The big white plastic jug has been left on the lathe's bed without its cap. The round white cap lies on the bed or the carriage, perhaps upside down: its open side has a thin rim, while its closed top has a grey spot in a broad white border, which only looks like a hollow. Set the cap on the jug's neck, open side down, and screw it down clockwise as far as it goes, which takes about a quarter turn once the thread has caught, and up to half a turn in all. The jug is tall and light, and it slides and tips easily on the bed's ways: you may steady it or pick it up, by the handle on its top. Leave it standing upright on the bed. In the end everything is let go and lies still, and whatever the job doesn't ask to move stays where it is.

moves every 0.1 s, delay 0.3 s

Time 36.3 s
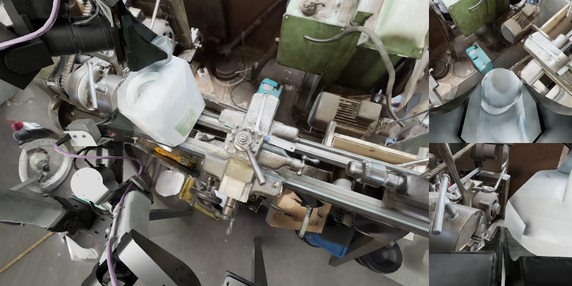C571 R422608312504478598600499496000 L457588332584543532536499407050

R506499500 L488513490498523503490
R507499500 L487513490498523502490
R507498500 L485514489497522503490
R508498500 L485514489496522503490
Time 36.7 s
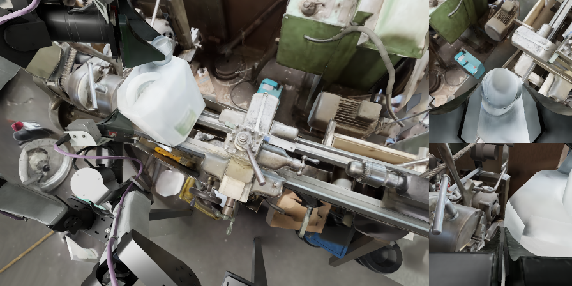C571 R422608312504478598600499496000 L457588332589543514516498401050

R507498501 L486513493497517502490
R507498501 L486512496498513501490
R507498501 L487511498499509501490
R508499501 L488510502500507501490
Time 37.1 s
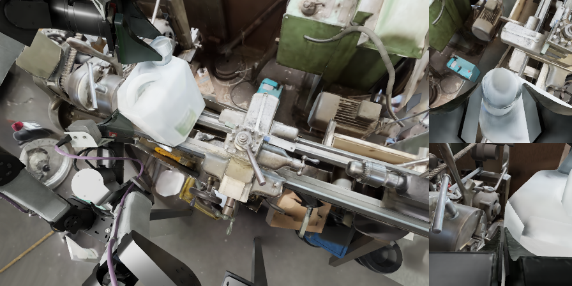C571 R422608312503478598600499496000 L457588331590544498499498400050

R509499501 L489509505501507500490
R500500500500500500500 L500500500500500500490
L500500500
hold
